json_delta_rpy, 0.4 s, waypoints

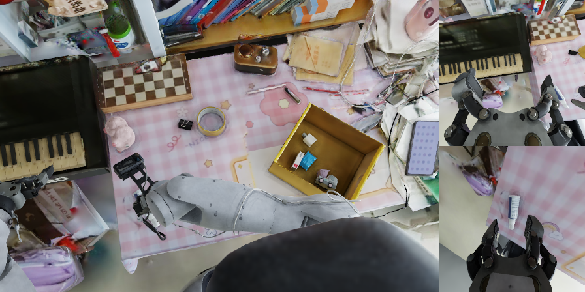R 357 213 95, 21 40 -89, 43 -86 -28, 59. L 458 458 239, 80 -10 -59, -14 -99 -2, 121. Camera 191 51 1032, 28 -6 -96, -20 -98 0

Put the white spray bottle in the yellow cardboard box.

{"right": {"position": {"x": -3.4, "y": 10.6, "z": -14.6}, "rotation": {"roll": 0.3, "pitch": 0.6, "yaw": 0.0}}, "left": {"position": {"x": -0.2, "y": 0.0, "z": -0.2}}}
